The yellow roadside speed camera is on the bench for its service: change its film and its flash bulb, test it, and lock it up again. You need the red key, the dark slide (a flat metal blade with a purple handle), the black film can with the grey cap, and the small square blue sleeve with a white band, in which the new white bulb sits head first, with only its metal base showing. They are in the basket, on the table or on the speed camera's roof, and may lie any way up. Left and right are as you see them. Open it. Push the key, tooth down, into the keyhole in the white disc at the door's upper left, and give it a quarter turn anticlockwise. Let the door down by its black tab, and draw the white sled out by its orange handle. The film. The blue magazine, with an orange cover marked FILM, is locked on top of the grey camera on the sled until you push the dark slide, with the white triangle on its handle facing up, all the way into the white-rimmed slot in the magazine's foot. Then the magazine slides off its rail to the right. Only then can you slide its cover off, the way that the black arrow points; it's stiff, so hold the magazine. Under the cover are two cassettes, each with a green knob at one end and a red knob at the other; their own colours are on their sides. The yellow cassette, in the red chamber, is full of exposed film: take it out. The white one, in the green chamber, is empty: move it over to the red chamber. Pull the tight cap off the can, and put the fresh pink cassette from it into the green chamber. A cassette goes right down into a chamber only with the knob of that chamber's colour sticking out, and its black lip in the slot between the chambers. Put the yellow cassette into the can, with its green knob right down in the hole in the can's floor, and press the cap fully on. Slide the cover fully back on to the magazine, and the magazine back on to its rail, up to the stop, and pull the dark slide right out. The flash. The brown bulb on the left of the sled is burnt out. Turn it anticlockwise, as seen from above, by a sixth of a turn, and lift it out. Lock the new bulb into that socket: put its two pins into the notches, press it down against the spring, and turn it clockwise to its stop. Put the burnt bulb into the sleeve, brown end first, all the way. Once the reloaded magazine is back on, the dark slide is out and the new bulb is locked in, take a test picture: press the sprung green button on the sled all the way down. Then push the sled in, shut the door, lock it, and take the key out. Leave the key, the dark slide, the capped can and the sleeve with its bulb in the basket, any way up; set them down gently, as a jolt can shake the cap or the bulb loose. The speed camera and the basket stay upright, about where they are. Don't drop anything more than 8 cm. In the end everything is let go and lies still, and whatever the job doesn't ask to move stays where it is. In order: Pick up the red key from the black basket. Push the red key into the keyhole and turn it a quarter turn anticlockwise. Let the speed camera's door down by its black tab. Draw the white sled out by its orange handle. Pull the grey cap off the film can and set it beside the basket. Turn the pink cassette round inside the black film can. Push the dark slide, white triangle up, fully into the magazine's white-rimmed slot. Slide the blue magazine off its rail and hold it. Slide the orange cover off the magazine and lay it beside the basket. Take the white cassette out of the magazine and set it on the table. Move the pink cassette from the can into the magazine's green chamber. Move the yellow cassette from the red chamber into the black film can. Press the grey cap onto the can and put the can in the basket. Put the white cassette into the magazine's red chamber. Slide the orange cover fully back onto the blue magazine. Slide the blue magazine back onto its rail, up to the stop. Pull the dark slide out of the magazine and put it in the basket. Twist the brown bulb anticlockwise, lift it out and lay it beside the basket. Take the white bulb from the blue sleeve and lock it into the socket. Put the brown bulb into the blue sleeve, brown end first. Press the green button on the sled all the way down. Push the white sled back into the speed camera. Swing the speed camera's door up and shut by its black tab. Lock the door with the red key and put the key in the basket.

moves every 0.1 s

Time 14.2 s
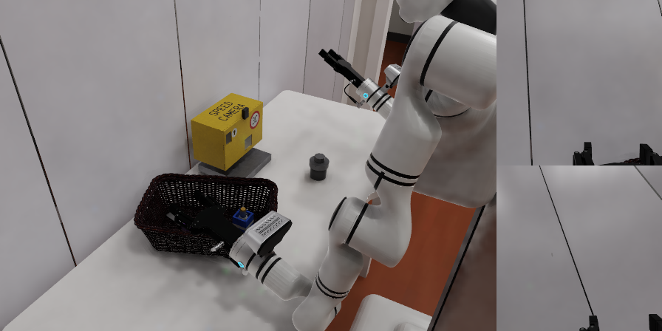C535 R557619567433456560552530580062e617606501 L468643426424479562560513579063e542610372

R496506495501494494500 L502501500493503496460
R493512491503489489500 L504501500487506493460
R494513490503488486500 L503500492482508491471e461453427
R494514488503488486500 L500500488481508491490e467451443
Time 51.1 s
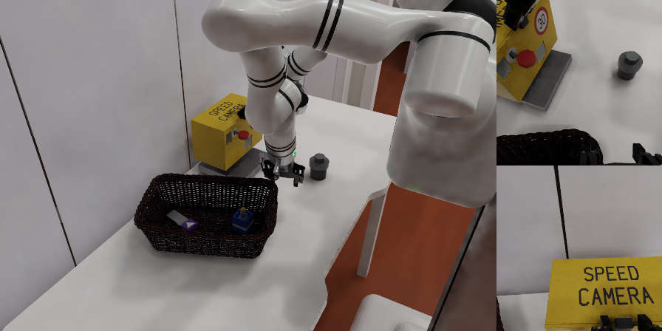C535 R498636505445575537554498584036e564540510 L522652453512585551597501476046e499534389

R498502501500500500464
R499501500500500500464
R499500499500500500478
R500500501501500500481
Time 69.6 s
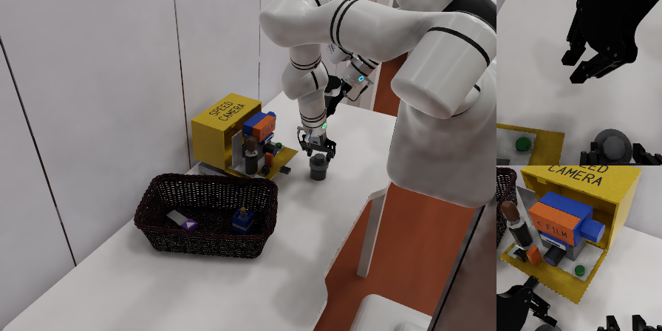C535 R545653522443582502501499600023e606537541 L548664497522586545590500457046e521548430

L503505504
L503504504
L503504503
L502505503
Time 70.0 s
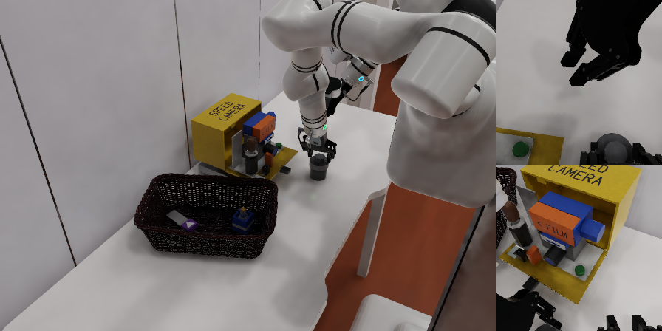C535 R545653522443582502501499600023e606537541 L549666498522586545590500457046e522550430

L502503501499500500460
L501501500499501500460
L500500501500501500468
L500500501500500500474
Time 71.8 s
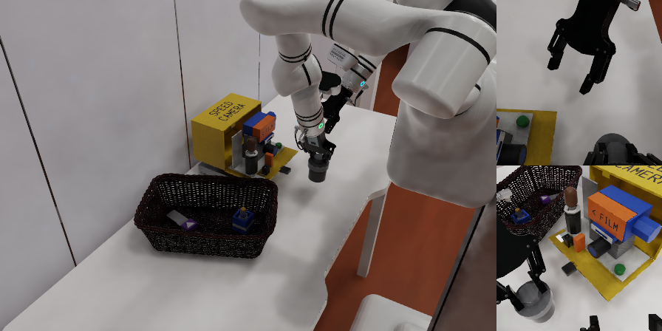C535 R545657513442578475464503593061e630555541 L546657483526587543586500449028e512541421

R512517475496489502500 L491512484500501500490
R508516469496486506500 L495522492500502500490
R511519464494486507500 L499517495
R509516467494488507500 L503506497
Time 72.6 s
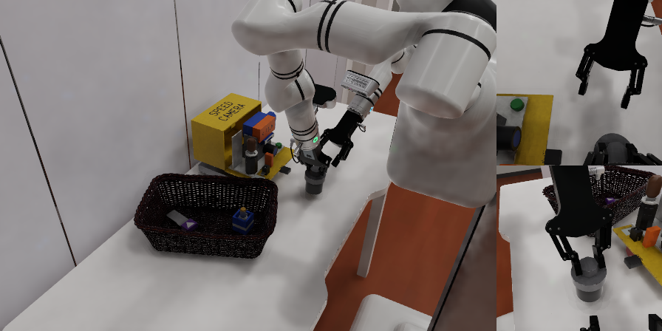C535 R551668496443566451435501576061e640580529 L544663479527587542585499448028e509546418

R501503487497495504500
R500503490497496504500
R500503492497495504500
R500502491497495503500
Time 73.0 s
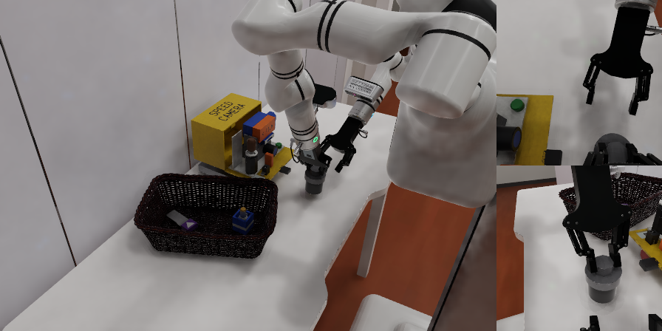C535 R552670493444562445430501572061e638585526 L544663479527587542585499448028e509546418

R499500491498496503500
R499500492499496503500
R499501493498496503500
R498501495498497503500
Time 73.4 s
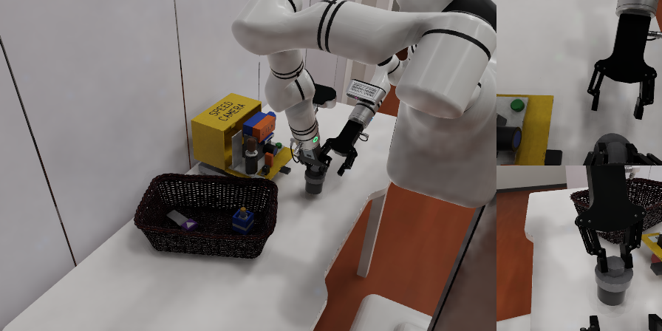C535 R553671490445558440426500567061e636587525 L544663479527587542585499448028e509546418

R497499496
R497498498
R497498499
R498498499
R498498499
R498499499
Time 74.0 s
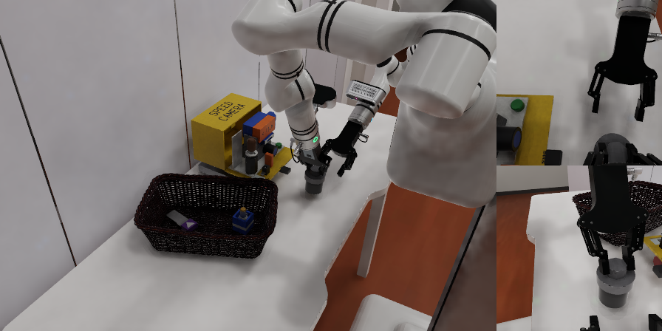C535 R553670489445557439425499567061e635588524 L544663479527587542585499448028e509546418

hold
hold
hold
L499503499
L499506499
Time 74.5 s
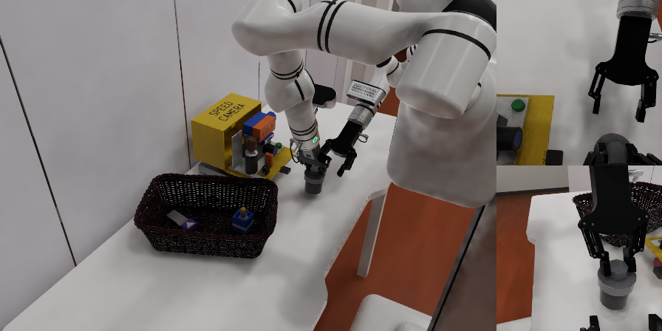C535 R553670489445557439425499567061e635588524 L544664479526587542585500448028e509547418

L500505498
L501505498
L500506498
L500506498
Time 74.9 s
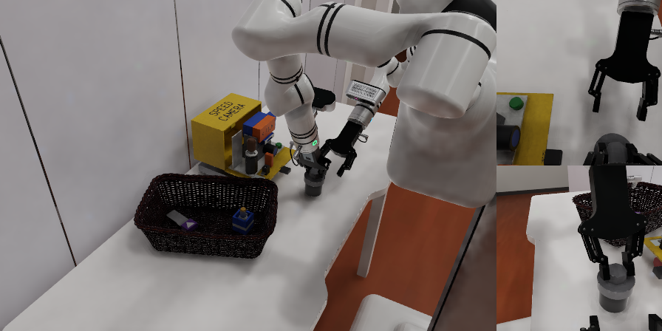C535 R552670489445557439425499567061e635588524 L544665479526587542585499448028e509548418

L500505498
L500504498
L500502498
L499501498
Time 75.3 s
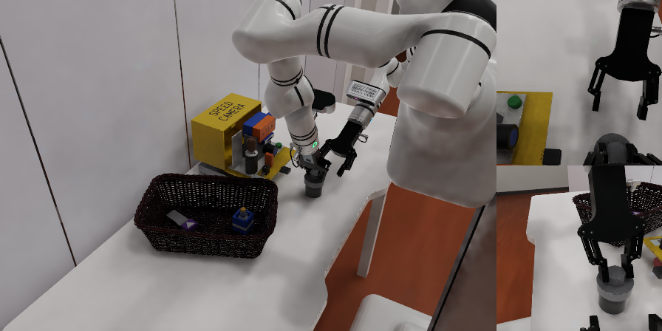C535 R552670489445557439425499567061e635588524 L544666479527587542585499448028e509549418

L499501498
L499501498
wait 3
R497503496
R494506493500501500500
R495507492
R497506493500501499500
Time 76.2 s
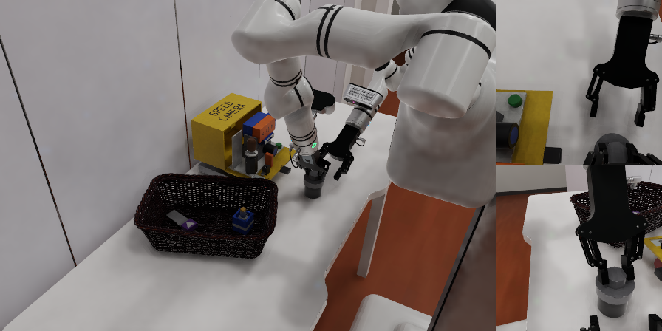C535 R550672487444557440426499567061e634590523 L544666479526587542585499448028e509549417

R498505494
R498504493
R498505493500501500500
R498505494
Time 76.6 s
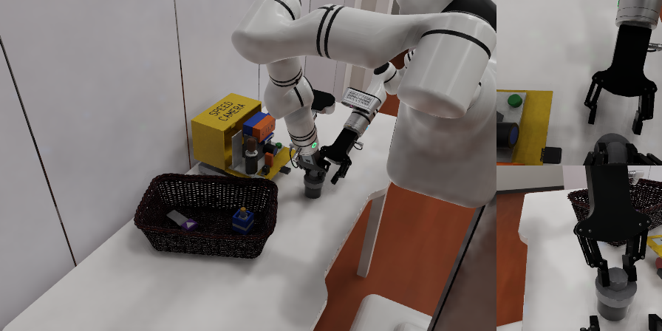C535 R549674485443558441427498569061e634591522 L544666479526587542585499448028e509549417

R500503495
R501502497
R501502498
R502501499
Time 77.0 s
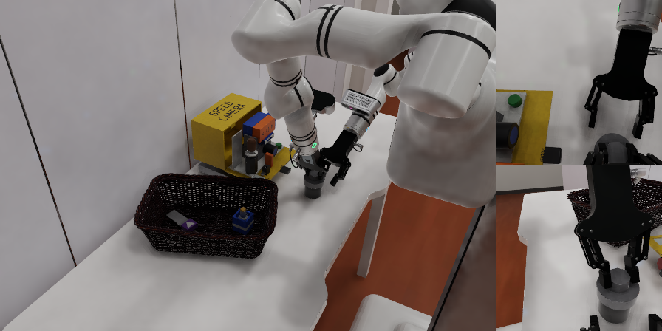C535 R548675484443557441427499569061e633592522 L544666479526587542585499448028e509549417

R502501499
R502501499
R502501499
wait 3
R498501498
R496501496
R495501495
R495500495
R494500494
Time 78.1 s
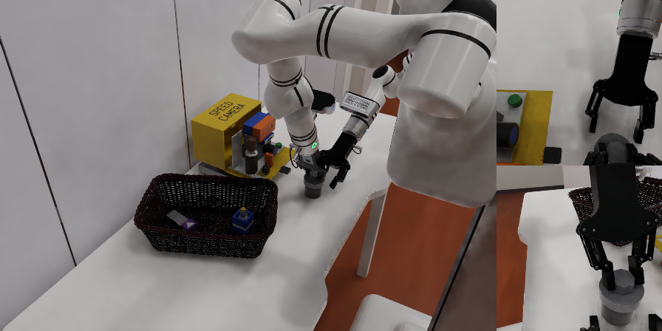C535 R548675483443558441427499569061e633592521 L544666479526587542585499448028e509549417

R494500494
R494501494
R494501494
R494501495
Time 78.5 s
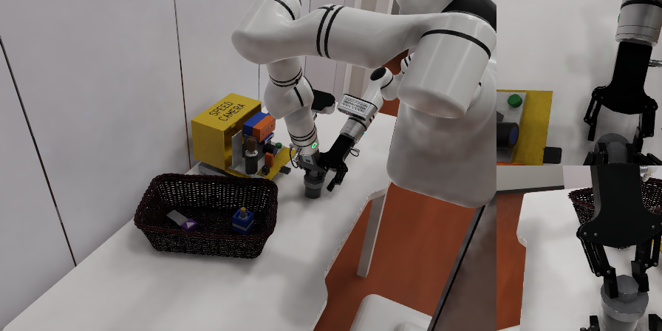C535 R546676481443558441427499569061e632593521 L544666479526587542585499448028e509549417

R494501495
R494502495
R495502496
R495502496
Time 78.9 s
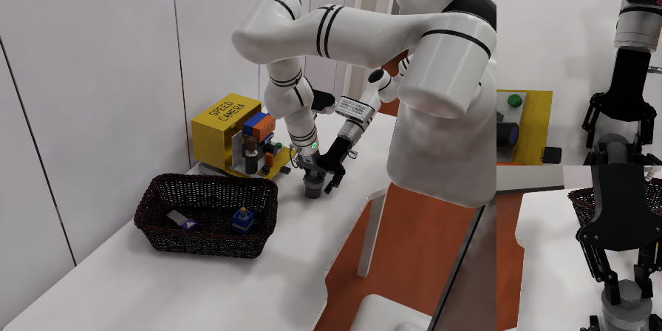C535 R544677479443558441427499569061e630594520 L544666479526587542585499448028e509549417

R494502495
R495502495
R495502496
R496503496
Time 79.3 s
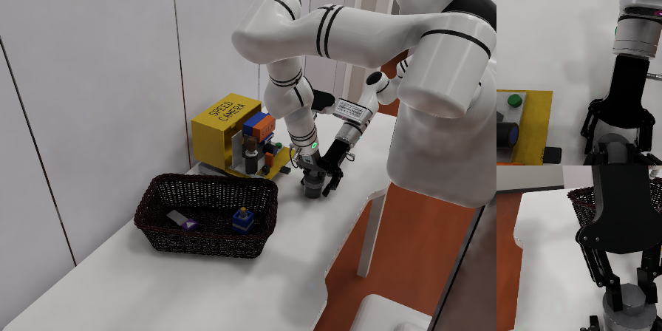C535 R542678477443558441427499569061e629595519 L544666479526587542585499448028e509549417

R497502497499501500460
R498501499500501500460
R499499500500500500460
R499499500500500500460
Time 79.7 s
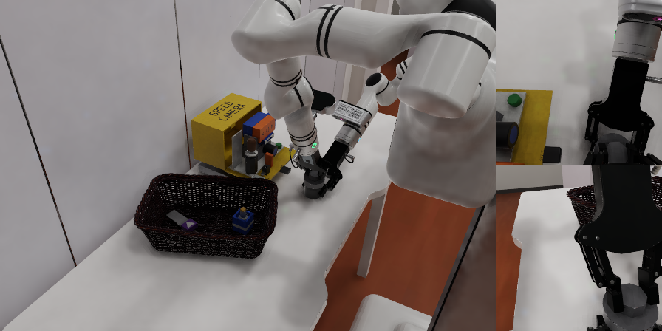C535 R542678477443558441428499569045e628595519 L544666479527587542585499448028e509549417

R499499500499500500460
R499499500499500500460
hold
hold
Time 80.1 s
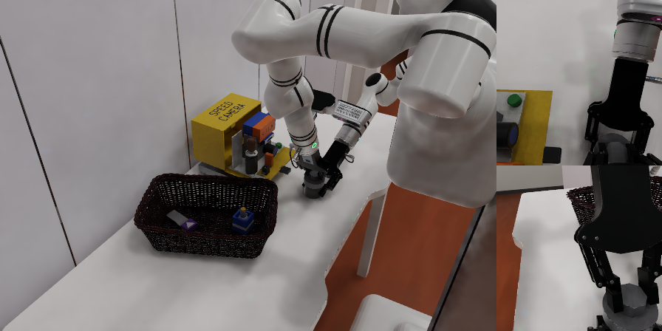C535 R542678477443558441427499569045e628595519 L544666479527587542585499448028e509549417

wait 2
L500497500
L500494500
L500484501
L501476501
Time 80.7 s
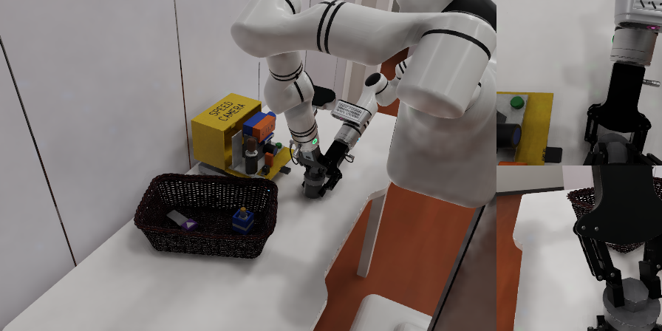C535 R541678477443557441427499569045e628595519 L544663478527587542585499447028e508546417

L496476489
L490480476
L490489482
L490500482
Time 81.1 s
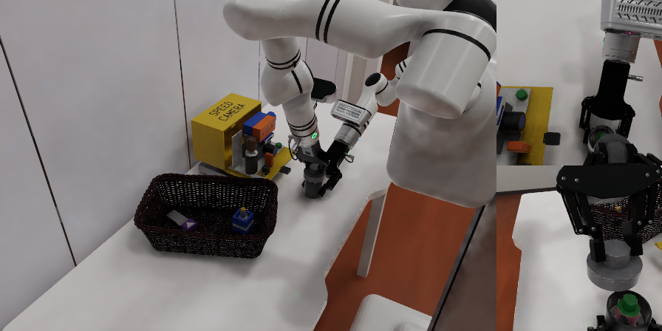C535 R541678477443557441427499569045e628595519 L542656471527587542585499447028e506539411

L491509474
L491513467
L491515473
L492519475
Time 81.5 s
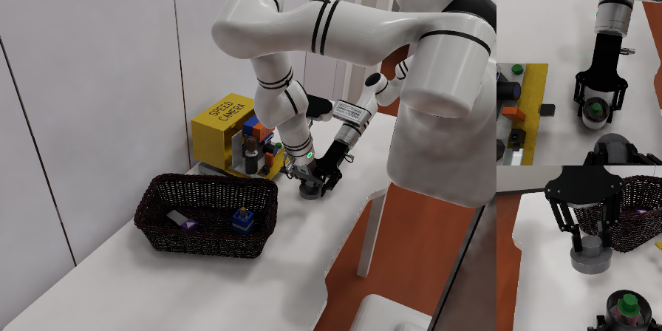C535 R541678477443557441427499569045e628595519 L539661461526587542585500447028e502542404

L494520477
L496513485
L496513492
L497514495
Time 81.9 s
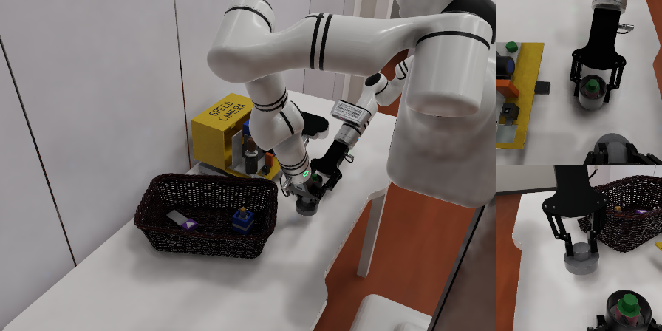C535 R541678477443557441427499569045e628595519 L537668455526587542585500448028e499548399

L500514495
L501511497
L501508498
L502506498
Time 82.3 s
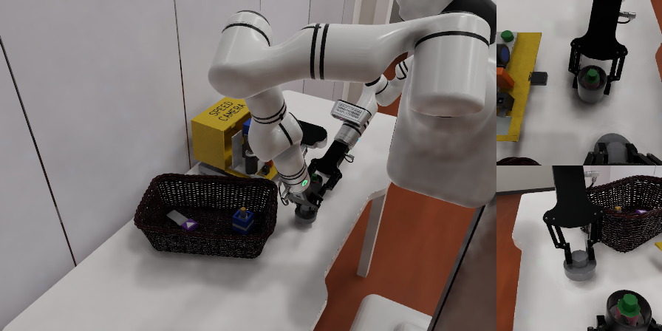C535 R541678477443557441427499569045e628595519 L536672453526587542585499448028e499553397

L501506499
L501507500
L501507500
L502506500
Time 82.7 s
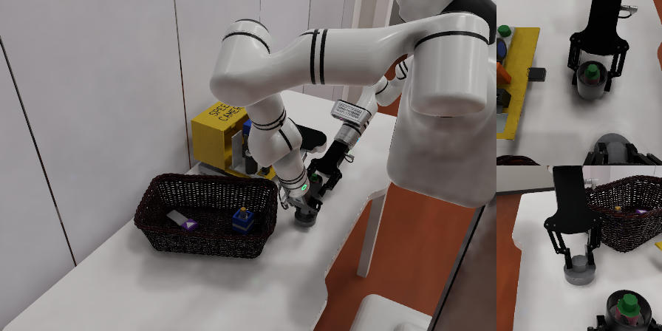C535 R541678477443557441427499569045e628595519 L536675453526587542585500448028e499556396

L501503500500500500518
L502501500500500500518
L501501500500500500516
L502500500
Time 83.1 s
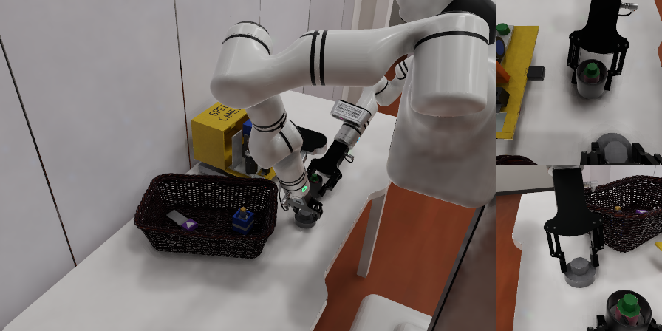C535 R541678477443557441427499569045e628595519 L536676453526587542585500448044e499557397

hold
hold
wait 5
R500500500500500500518
R500500500500500500518
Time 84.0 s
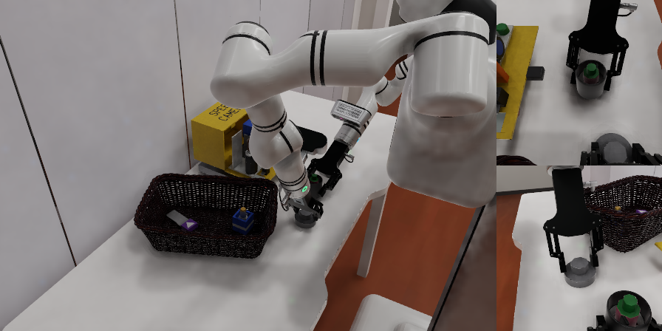C535 R541678477443557441427499569046e628595519 L536676453526587542585500448044e499557397

R500500500500500500516
hold
hold
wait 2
R505496505 L495490493
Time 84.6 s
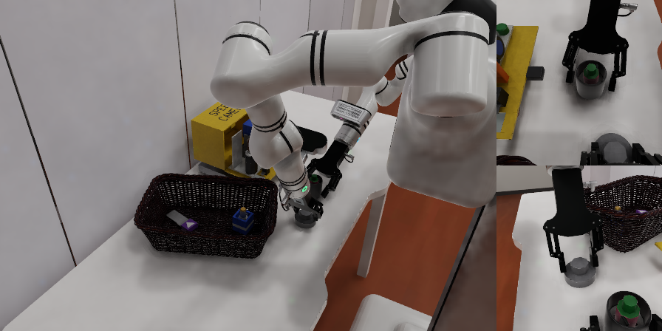C535 R542678477443557441427499569061e628595519 L537675452527587542585499448044e499556396

R511491511 L491480486
R516490517 L483474483499498500500
R519491519 L481472483499496499500
R517492517 L482475485499495499500
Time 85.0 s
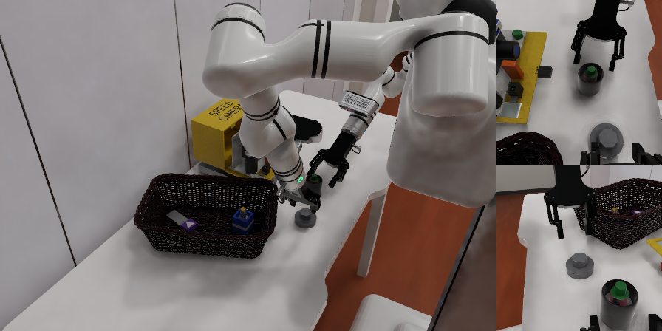C535 R548674483443557441427499569061e633591522 L533665446527586542587497450044e497547386

R511479511500501500461 L480471486496490497500
R507466507500501500461 L479463490494485494500
R501476501501500500473 L473464492494484495500
R496491495501500499492 L473470491494484496500
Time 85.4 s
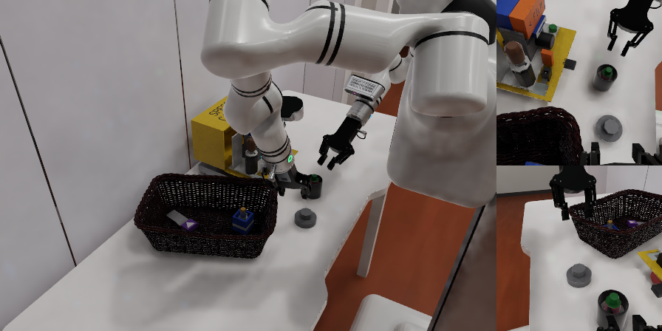C535 R549665485443557442428499570023e638585526 L525651442526588540594486470044e498536377

R495497493 L482482494497490498500
R497498498 L481486496497490499500
L477485493494485497500
L469487494494483499500
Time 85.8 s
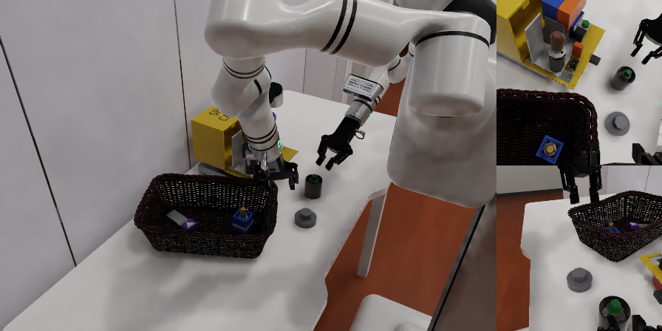C535 R548664484443557441428499569023e638585526 L517645440522589539598481489044e500529375

L467492495494483500500
L468498495493483500500
L467502497493483501500
L468508498493484502500
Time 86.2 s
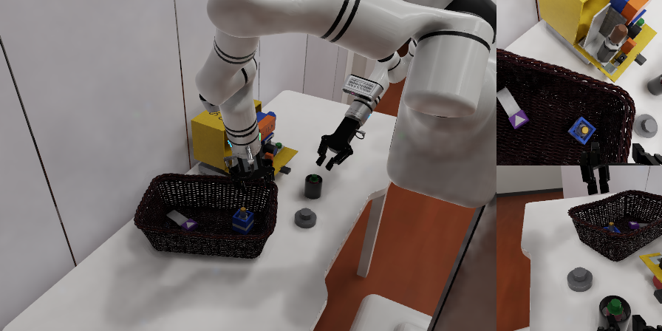C535 R548664484443558441428499569023e638585526 L503645438512593534597481517044e501525379

L469511500492485502500
L469514501493485502500
L470516502493485502500
L483510500496491501500
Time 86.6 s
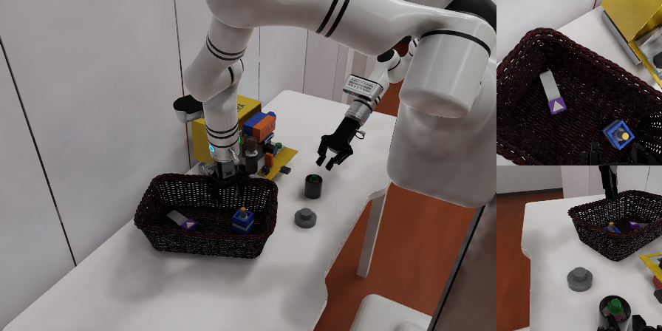C535 R548664484443558441428499569023e638585526 L490651438503596526591486540044e501527388

L485511503497492501500
L476518501495487501500
L481514501496491501500
L486516502496492501500
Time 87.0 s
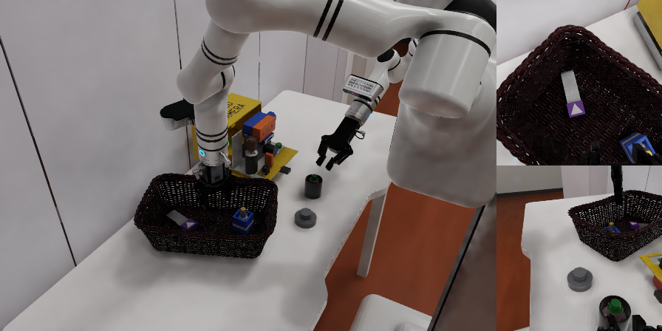C535 R548664484443558441428499569023e638585526 L482656438498598521583490554044e501531395

L480519501495489502500
L481518503496490502500
L488516503497493501500
L490514501497494501500
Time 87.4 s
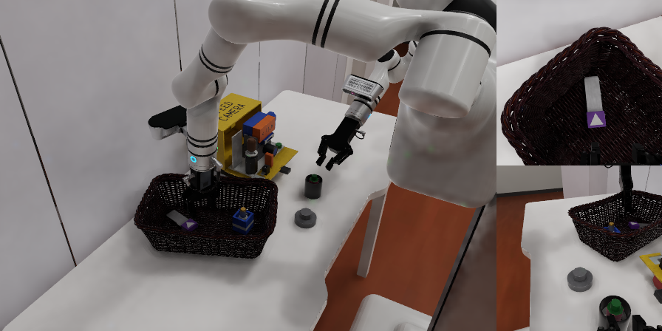C535 R548664484443558441428499569023e638585526 L475662440493598517576495565044e501537401

L492513500498495501500
L494510500498496501500
L494508499498497501500
L495506500499498500500
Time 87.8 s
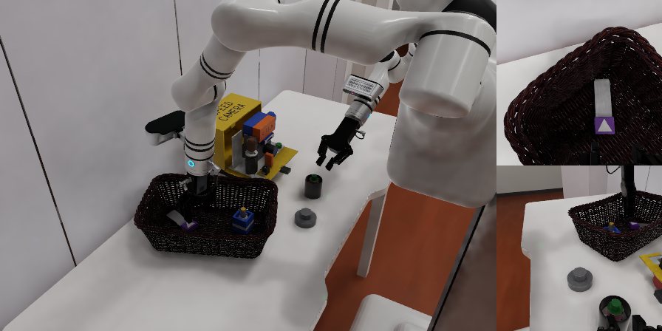C535 R548664484443558441428499569023e638585526 L472666440490599513572498570044e502542405

L495506500499497500500
L496506499499497500500
L496506499499498501500
L496505499
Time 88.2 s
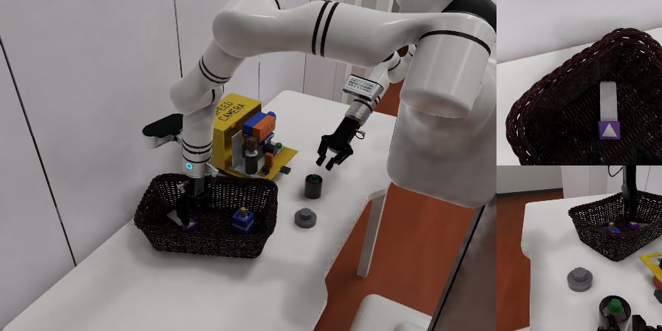C535 R548664484443558441428499569023e638585526 L470668440489599512569499572044e502544406

L498503500
hold
hold
hold
R501498497504505496500
